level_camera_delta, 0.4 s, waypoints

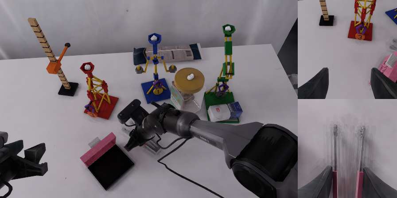R -59 684 341, -32 91 26, 67 3 74, 36. L -297 494 219, 12 61 78, 99 0 -15, 47. Camera 707, -3 82 58, 100 4 0

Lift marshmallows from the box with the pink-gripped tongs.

R501506499499500498498 L500500500500500500501
